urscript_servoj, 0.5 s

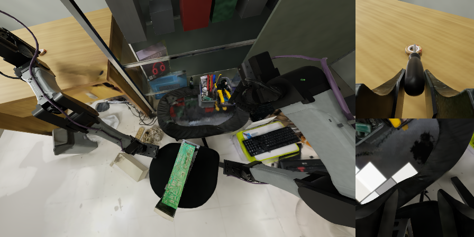R joints 33 86 94 -76 23 51, 279 -176 229, 50 -13 -86, -35 -93 -6, 51. L joints 58 114 117 5 0 0, 330 831 416, 53 84 13, 84 -54 0, 24. Camera 18 10 657, 32 16 -93, 20 -98 -10
servoj([0.5781, 1.5068, 1.6353, -1.3198, 0.3961, 0.8836]) # right
rq_move(105) # right
servoj([1.0070, 1.9896, 2.0414, 0.0787, 0.0048, -0.0039]) # left
rq_move(185) # left

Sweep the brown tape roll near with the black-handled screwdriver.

rq_move(102) # right
servoj([1.0059, 2.1396, 2.2878, -0.0567, -0.0086, -0.0017]) # left
rq_move(255) # left
